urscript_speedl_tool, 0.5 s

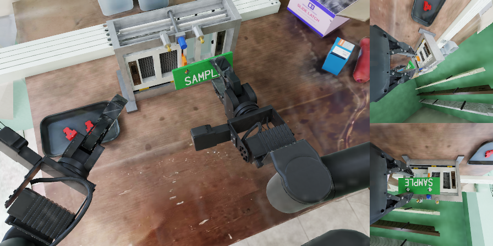R 74 574 435, -32 30 90, -14 -95 27, 58. L -140 525 302, 33 24 91, 46 -88 7, 47. Camera 783, 0 89 45, 100 0 0

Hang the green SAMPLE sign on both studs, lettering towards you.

speedl(in_tool([0.029, 0.009, 0.019, -0.29, -0.03, 0.04]), a=5) # right
rq_move(216) # right
speedl(in_tool([0.000, 0.000, 0.000, 0.00, 0.00, 0.00]), a=5) # left
rq_move(141) # left
